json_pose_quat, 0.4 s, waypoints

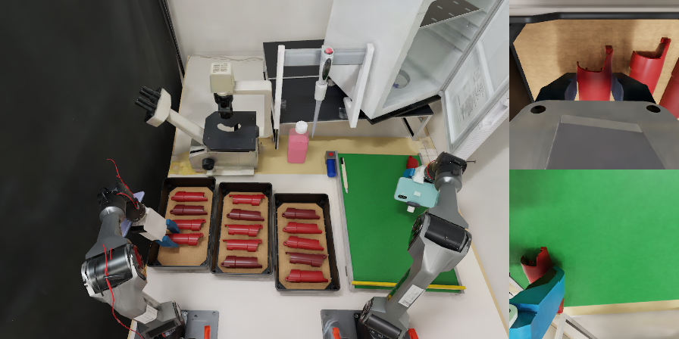R 475 -528 71, 39 -13 -91, 30 95 -1, 45. L 257 311 41, 3 -25 -97, 100 1 3, 33. Camera -117 25 1007, 56 2 -83, 1 -100 -2
{"right": {"position": [0.475, -0.528, 0.071], "rotation": [0.206, 0.148, 0.967, -0.038], "gripper": 0.045}, "left": {"position": [0.257, 0.311, 0.041], "rotation": [0.099, 0.701, 0.702, -0.078], "gripper": 0.033}}

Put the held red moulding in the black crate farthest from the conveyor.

{"right": {"position": [0.481, -0.525, 0.058], "rotation": [0.205, 0.143, 0.967, -0.036], "gripper": 0.044}, "left": {"position": [0.263, 0.311, 0.025], "rotation": [0.093, 0.700, 0.703, -0.077], "gripper": 0.026}}
